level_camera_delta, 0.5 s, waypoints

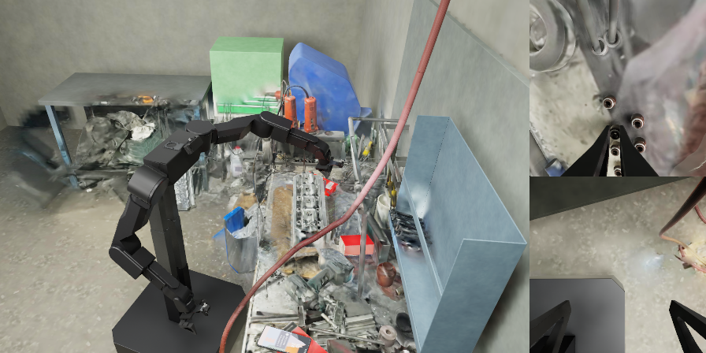R -287 1542 1098, 41 90 -16, -36 0 -93, 99. L 332 1190 1747, 26 97 6, -46 17 -87, 10. Base. Camera 1214, 0 56 83, 100 0 0

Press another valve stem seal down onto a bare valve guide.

R500500500 L495412502502494501495 B500500500
